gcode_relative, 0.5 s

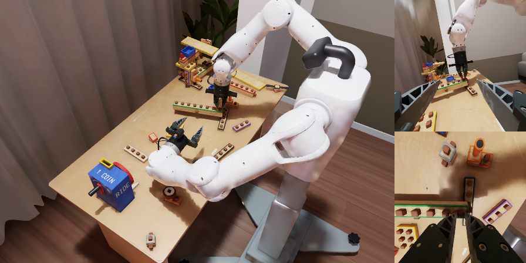R 450 -166 83, 0 0 -100, -94 -35 0, 13. L 454 62 153, 5 -100 8, -98 -6 -17, 77. Camera -79 816 1036, 39 -58 -71, -83 -56 0

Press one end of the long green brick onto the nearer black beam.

T1 G91 G1 X-16.2 Y-6.5 Z0.9 A0.1 B-0.1 C-0.6 S0.0
T2 G91 G1 X0.0 Y0.0 Z0.0 A0.0 B0.0 C0.0 S77.0
